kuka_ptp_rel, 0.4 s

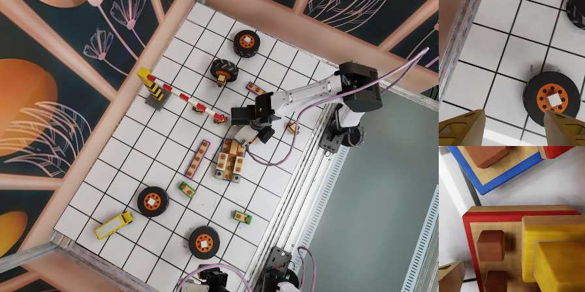R joints 28 108 68 -49 0 -48, 288 -151 16, -1 -1 -100, 97 -24 -1, 83. L joints 17 55 51 -52 0 0, 239 378 183, 54 17 -83, 29 -96 -1, 43. Camera 302 123 924, 8 -16 -98, -89 -46 0

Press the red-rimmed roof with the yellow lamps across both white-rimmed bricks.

R: PTP_REL {A1 0.07, A2 0.01, A3 0.00, A4 0.01, A5 0.00, A6 0.09}
R: GRIP(83.2)
L: GRIP(43.8)
